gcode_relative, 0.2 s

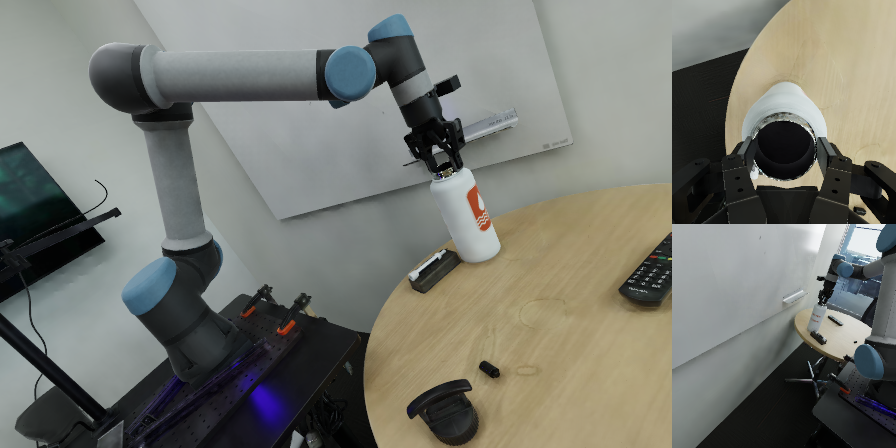R 377 539 233, -1 0 -100, 98 -18 -1, 53. Camera 771 -50 455, -79 54 -31, 61 63 -48

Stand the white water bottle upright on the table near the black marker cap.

G91 G1 X0.0 Y0.0 Z11.5 A0.0 B0.0 C0.0 S13.2
